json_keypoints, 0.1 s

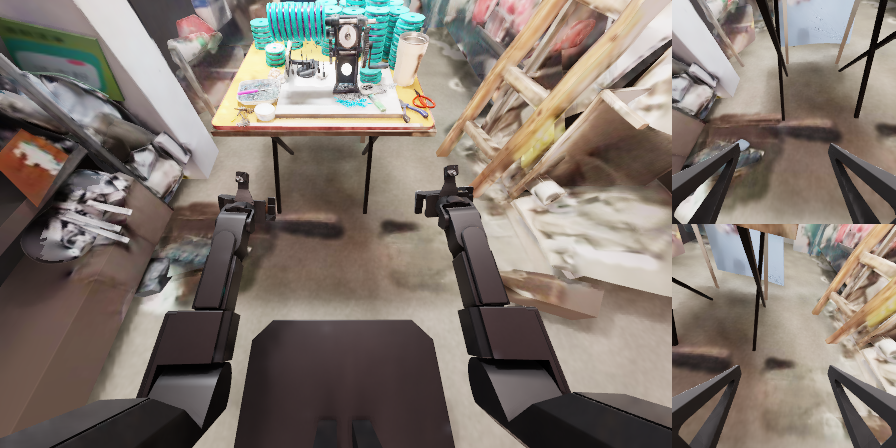R 616 -274 -99, 86 -9 -50, -1 -99 16, 99. L 604 272 -122, 82 9 -56, 2 -99 -13, 99. Base. Camera 218 26 401, 50 0 -86, 0 -100 0
{"right": {"points": [512.7, -263.0, -39.1, 616.4, -215.2, -109.3, 615.4, -332.8, -89.6]}, "left": {"points": [505.3, 260.4, -54.2, 604.9, 212.5, -129.9, 602.5, 330.7, -113.9]}, "base": [0.0, 0.0, 0.000]}

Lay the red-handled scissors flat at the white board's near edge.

{"base": [10.1, 2.0, 0.000]}
